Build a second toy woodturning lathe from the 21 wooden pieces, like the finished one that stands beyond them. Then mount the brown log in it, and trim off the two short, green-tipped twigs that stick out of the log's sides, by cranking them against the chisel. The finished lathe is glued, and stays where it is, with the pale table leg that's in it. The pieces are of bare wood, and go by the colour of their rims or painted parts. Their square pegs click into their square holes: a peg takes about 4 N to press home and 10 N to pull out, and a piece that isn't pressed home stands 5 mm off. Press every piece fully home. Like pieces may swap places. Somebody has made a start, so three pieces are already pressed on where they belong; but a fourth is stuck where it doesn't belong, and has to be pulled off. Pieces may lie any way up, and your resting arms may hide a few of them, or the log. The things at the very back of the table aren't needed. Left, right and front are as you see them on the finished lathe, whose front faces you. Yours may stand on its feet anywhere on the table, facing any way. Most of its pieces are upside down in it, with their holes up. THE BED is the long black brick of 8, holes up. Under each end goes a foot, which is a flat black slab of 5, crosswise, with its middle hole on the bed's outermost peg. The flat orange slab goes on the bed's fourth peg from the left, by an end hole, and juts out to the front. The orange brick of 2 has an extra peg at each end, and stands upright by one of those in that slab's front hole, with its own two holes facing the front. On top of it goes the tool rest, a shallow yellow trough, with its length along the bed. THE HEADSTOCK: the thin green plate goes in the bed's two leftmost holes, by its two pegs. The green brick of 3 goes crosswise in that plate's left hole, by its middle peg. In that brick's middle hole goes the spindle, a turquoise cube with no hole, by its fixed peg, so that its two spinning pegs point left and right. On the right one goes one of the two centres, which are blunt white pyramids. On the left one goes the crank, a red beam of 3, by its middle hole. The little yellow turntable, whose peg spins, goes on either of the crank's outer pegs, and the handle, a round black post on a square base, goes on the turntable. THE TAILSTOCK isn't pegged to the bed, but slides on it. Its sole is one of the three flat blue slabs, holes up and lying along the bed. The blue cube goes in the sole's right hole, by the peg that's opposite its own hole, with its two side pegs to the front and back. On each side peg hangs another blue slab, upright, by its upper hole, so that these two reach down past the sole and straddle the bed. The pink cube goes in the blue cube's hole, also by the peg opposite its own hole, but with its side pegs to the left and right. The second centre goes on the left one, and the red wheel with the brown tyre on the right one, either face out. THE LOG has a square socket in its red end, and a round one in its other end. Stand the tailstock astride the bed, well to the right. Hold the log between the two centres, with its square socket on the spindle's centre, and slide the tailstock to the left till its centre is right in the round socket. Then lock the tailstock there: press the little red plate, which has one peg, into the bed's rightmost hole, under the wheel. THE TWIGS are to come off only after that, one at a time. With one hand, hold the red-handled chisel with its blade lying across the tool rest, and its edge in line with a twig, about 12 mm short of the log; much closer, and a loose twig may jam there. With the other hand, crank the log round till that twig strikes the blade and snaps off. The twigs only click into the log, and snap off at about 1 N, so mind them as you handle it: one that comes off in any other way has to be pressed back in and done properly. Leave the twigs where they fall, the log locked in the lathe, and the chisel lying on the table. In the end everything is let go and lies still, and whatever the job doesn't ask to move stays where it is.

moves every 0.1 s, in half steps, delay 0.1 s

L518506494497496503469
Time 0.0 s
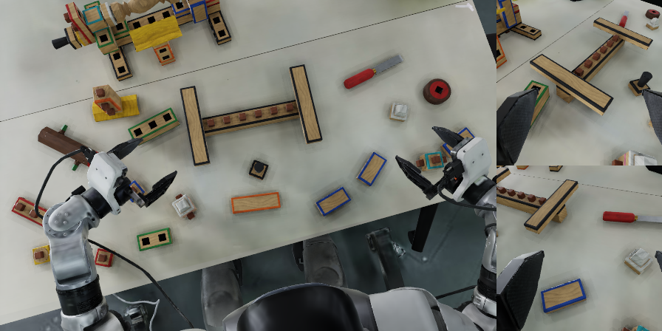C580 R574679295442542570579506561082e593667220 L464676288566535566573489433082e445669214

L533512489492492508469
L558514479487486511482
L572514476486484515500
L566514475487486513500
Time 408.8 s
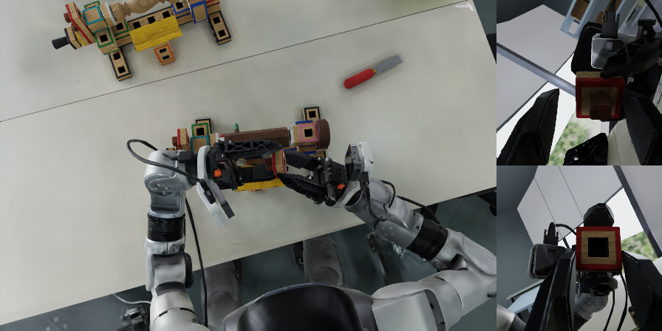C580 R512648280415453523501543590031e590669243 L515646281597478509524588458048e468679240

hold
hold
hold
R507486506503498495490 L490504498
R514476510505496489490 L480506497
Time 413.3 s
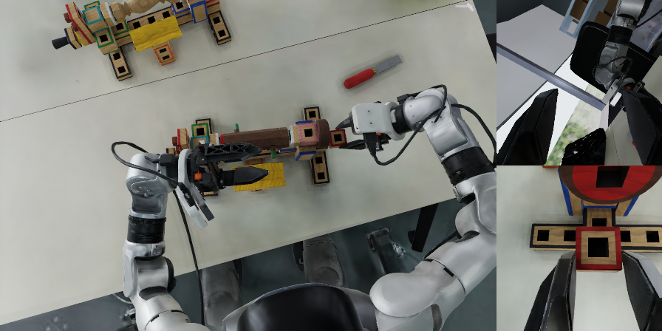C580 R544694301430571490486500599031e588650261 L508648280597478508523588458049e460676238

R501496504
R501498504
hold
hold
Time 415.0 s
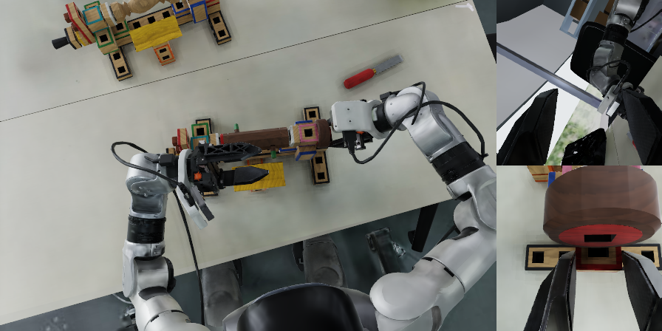C580 R537693301435575492489501599031e586648263 L508648280597478509523588458049e460676238

R502506500
R500506500
R502506500
R502504499
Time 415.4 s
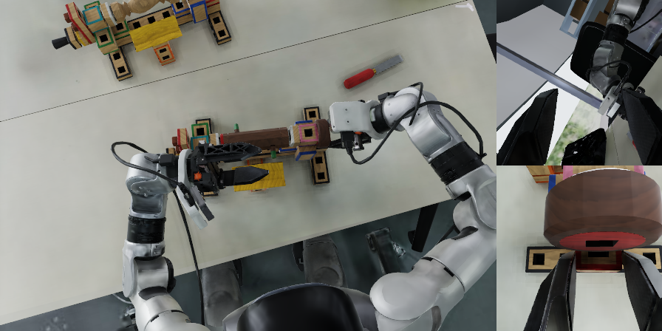C580 R537693301435575492489501599031e586648263 L508648280597478509523588458049e460676238

hold
hold
hold
hold
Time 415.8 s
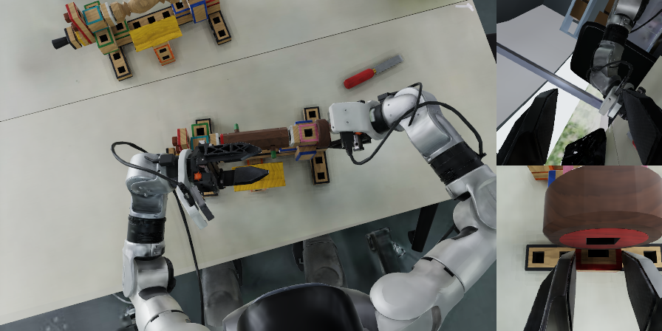C580 R537694301436576492489501599031e586648263 L508648280597478509523588458049e460676238

hold
R502502499
R503502497500498498490
R502504499
R502506499
R500506500
R500506498
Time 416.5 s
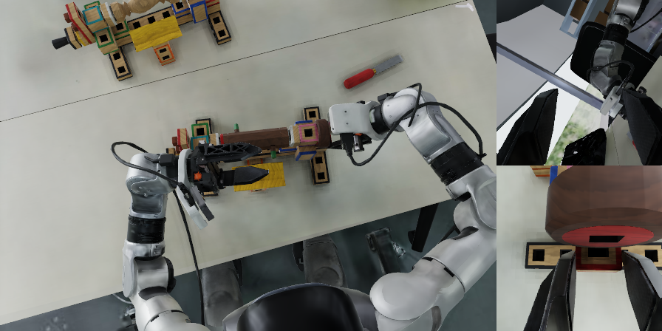C580 R538694300436577492487500599031e586648263 L508648280597478509523588458049e460676238

R500508498
R500510498
R500508500
R500506498
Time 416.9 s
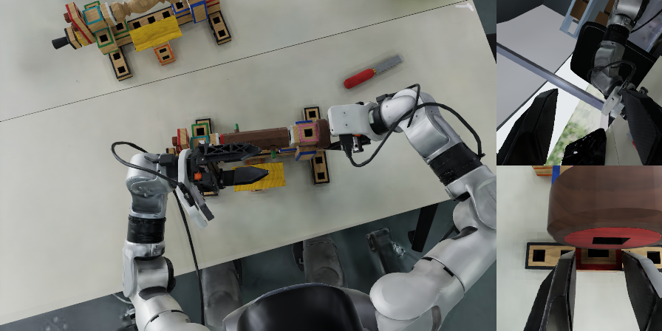C580 R537695300436577491487500599031e586648263 L508648280597478509523588458049e460676238

R500504498
R500504498
R502504499
R500504498
R500504498
hold
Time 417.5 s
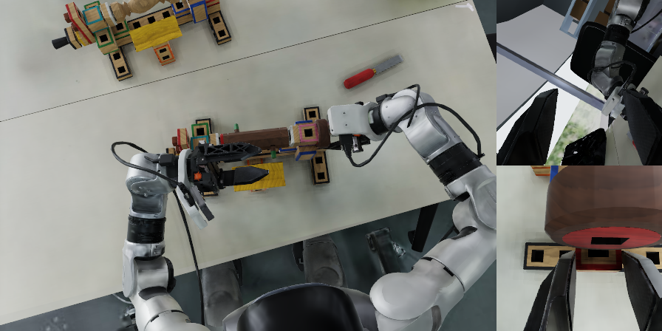C580 R537695300436576492487500599031e586649263 L508648280597478509523588458049e460676238

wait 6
R500500498
hold
R500500500500502500490
hold
hold
hold
hold
hold
R501500502
R501498502
hold
R501498502502502500490
hold
hold
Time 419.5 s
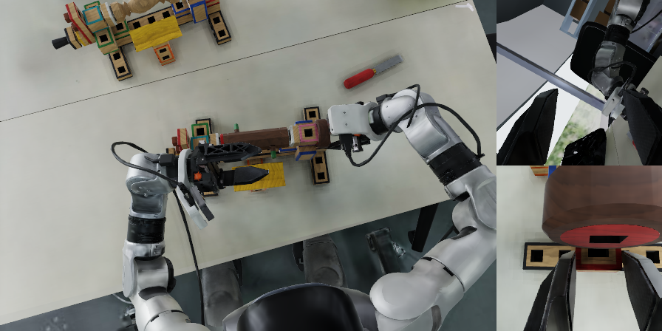C580 R537695300436576492488500599031e586649263 L508648280597478509523588458049e460676238

R503498503
hold
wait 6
R500498502502502499490
hold
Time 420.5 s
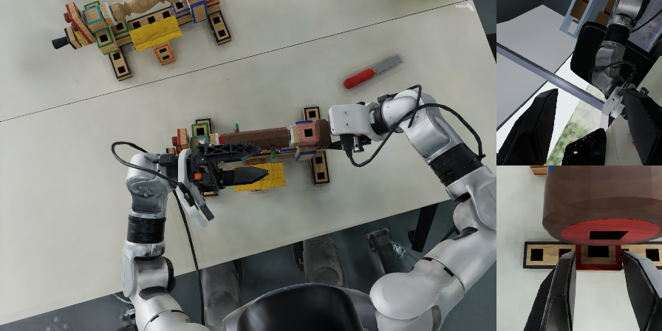C580 R538695300436577493489500599031e586648262 L508648280597478509523588458049e460676238

hold
hold
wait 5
R498496500
R498492500
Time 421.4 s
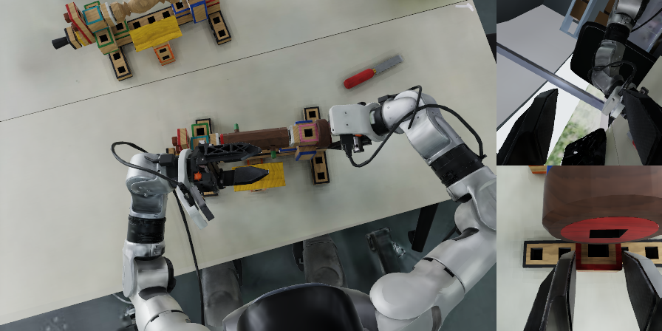C580 R538695300437577494489500599031e587648262 L508648280597478509523588458049e460676238

R496492499
R494492501499496504490
R494492501
R494492501
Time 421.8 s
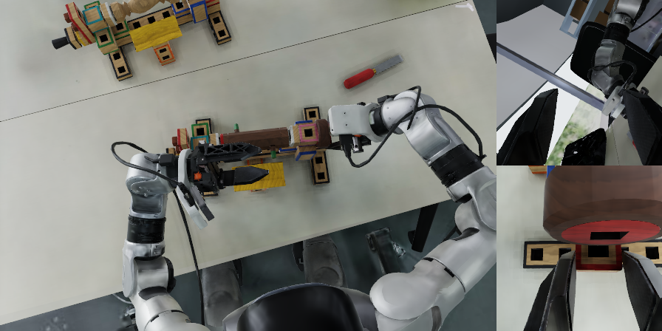C580 R538695300436577493489500599031e587648262 L508648280597478509523588458049e460676238

R496492499
R496492499
R496492501
R496494501
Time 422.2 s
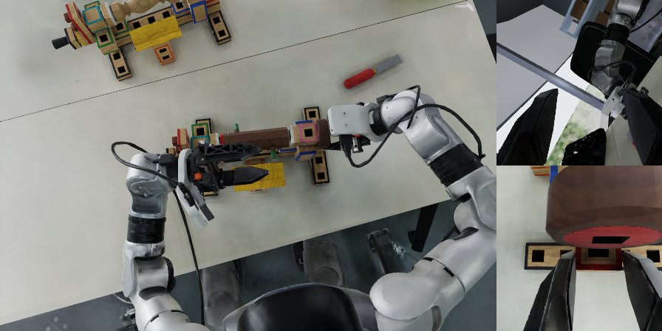C580 R537694300436577492488500599031e586648263 L508648280597478509523588458049e460676238

R498496501
hold
hold
hold
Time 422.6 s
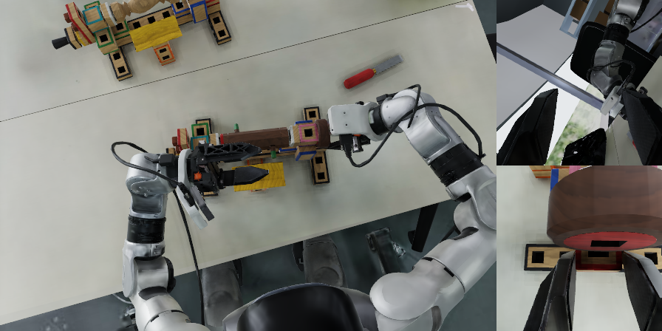C580 R537694300436576492487499599031e586648263 L508648280597478509523588458049e460676238

hold
R500500500
R504500501
R504502501
R502504500
R502508499
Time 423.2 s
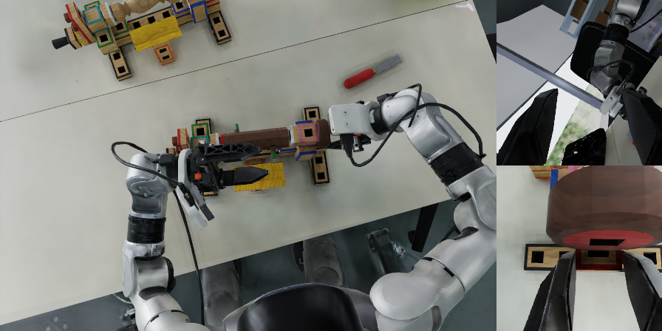C580 R537694300435576492487499599031e586648263 L508648280597478509523588458049e460676238

R502508499
R502510499
R502510500
R502510499
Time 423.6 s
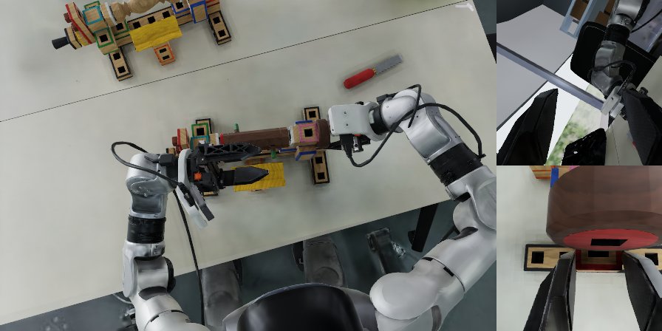C580 R537694300435576492487500599031e586649263 L508648280597478509523588458049e460676238

R504508499
R504506499
R506506499
R506506499
R504506499
R504504501
R504504501
R502502500
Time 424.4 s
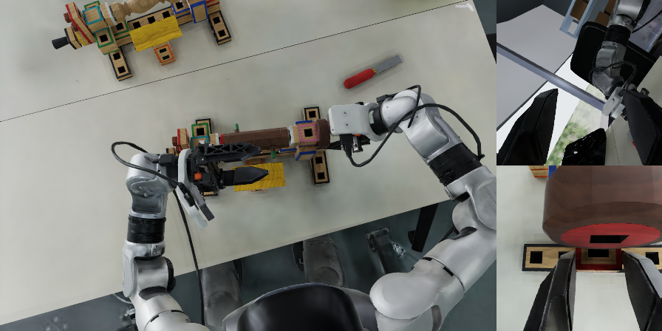C580 R537695300435576492488500599031e586649263 L508648280597478509523588458049e460676238

R502502499
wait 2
R502502500500502498490
hold
R504502501499504496490
R506502501
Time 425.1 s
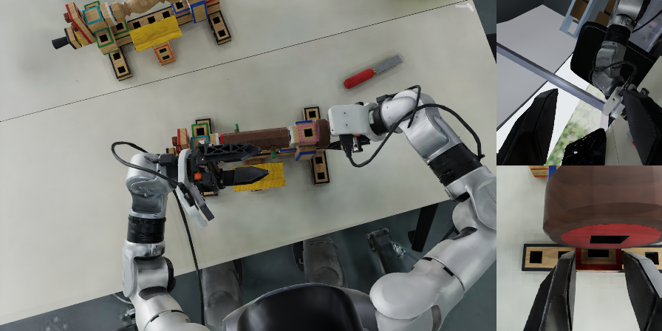C580 R537695300435576493488499599031e586649263 L508648280597478509523588458049e460676238

R504502501
R504502501
hold
hold
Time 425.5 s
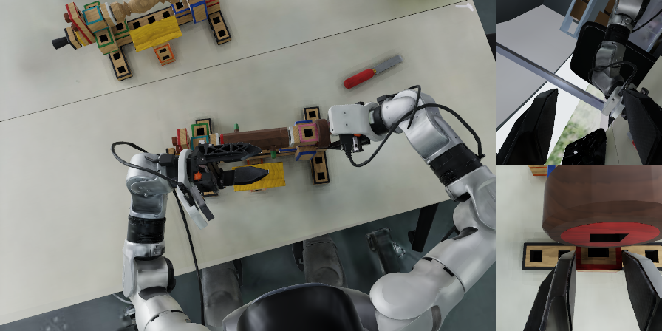C580 R538695300436576493488500599031e586649263 L508648280597478509523588458049e460676238

hold
hold
hold
R502500500
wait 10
R498498500
hold
hold
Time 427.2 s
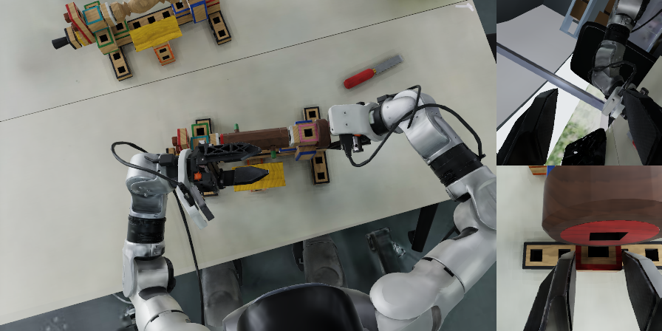C580 R538695300436577493489500599031e586648263 L508648280597478509523588458049e460676238

hold
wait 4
R500496500
R500492500
R498492500
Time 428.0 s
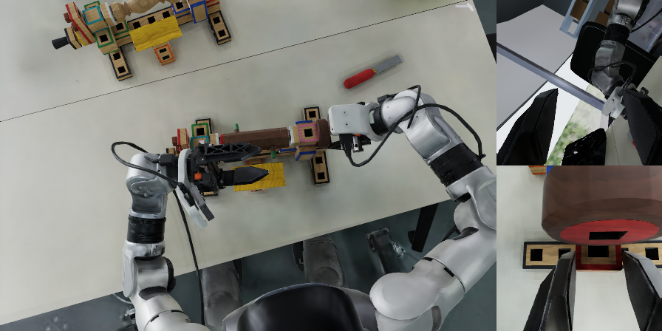C580 R538695301437577493490500599031e586648262 L508648280597478509523588458049e460676238

R496494499501496502490
R492494500
R492494500
R492494498
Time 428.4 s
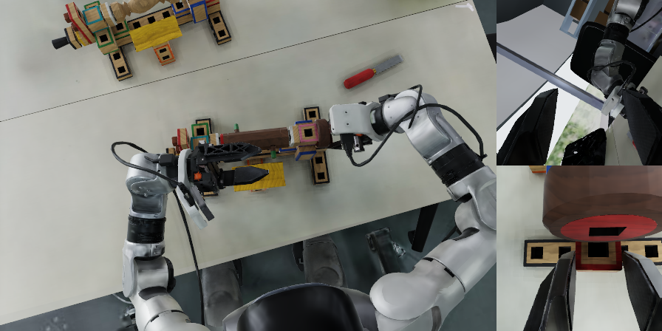C580 R538695300437577493490500599031e587648262 L508648280597478509523588458049e460676238

R492494498
R494496501
R496496501
R496496501
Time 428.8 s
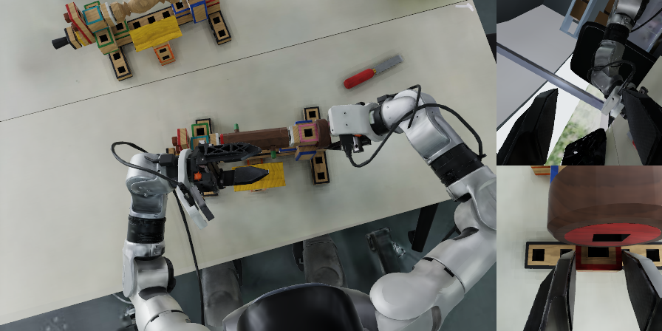C580 R538694300436577492488500599031e586648263 L508648280597478509523588458049e460676238

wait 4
R500502500
hold
R501506502500498500490
R500508502500494500490
R500508500500494500490
R500504498500494500490
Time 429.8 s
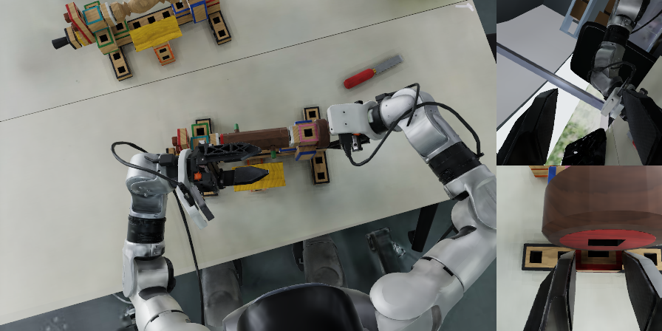C580 R537695301436576492486499599031e586649263 L508648280597478509523588458049e460676238

R501504496
R501504496
R501504494500502498490
R503504495500504498490
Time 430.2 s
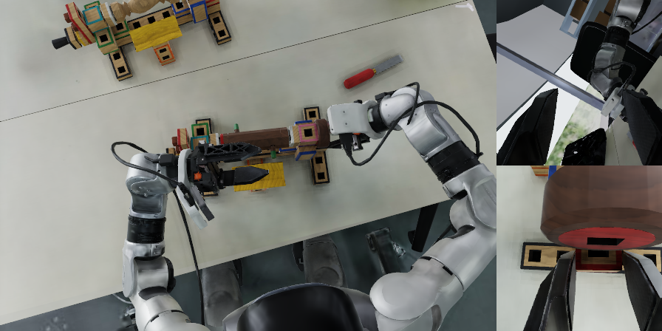C580 R537695301436576491485499599031e586649263 L508648280597478509523588458049e460676238

R505504495498508500490
R505506497498510500490
R504506499496510499490
R504506499496510499490
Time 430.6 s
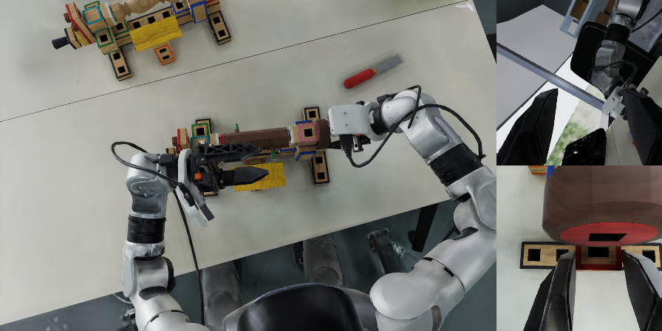C580 R538695301436577494489498599031e586648262 L508648280597478509523588458049e460676238

R502506499496508499490
R500506498498506500490
R500506498
R501506496498500500490
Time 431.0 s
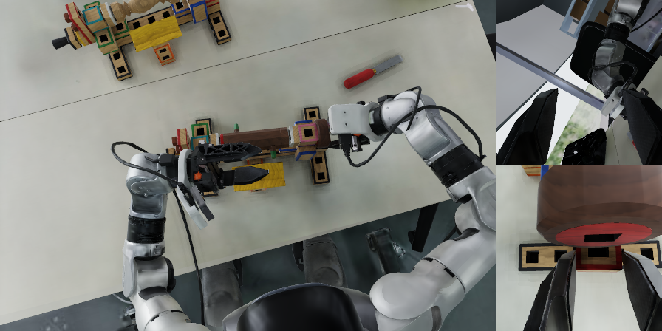C580 R537695301436577496491498600031e587648262 L508648280597478509523588458049e460676238

R501506494496496501490
R503508495496494501490
R503506495498494500490
R503506497
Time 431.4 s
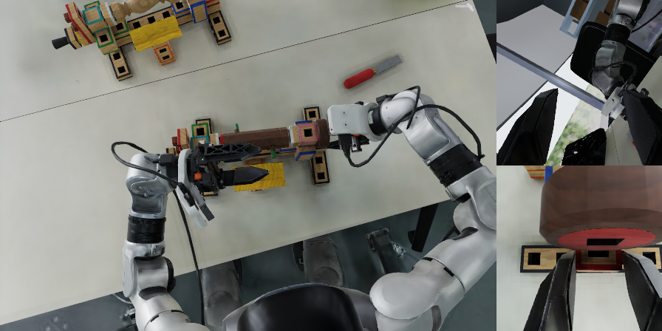C580 R537695301435576494488498599031e586649262 L508648280597478509523588458049e460676238

R503506497
R505506497
R503506497
R503506497
R503506497
R503506497
R505504497
R505504497497502497490
